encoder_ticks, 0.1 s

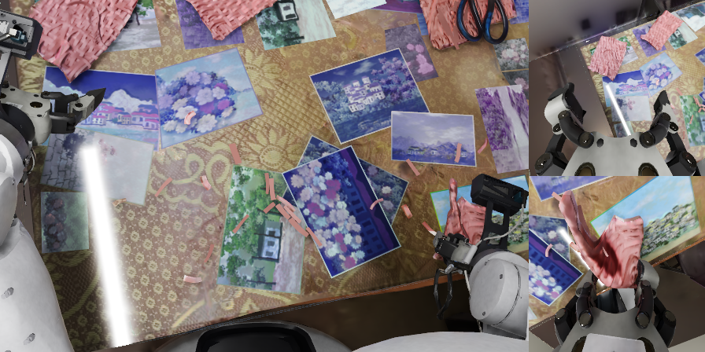R joints -118 -98 84 -134 -106 20 72, 247 -246 39, 39 -20 -90, -36 -93 5, 64. L joints 84 -84 -117 -117 62 -33 -70, 450 351 188, 76 -20 -61, -25 -97 1, 121. Camera 160 210 864, 23 -17 -96, -5 -98 17
702,935,3008,524,837,2275,2871,64,3004,1089,720,718,2749,1675,1246,121

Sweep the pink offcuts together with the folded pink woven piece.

696,928,3038,531,860,2287,2860,57,3004,1089,720,718,2749,1675,1246,121
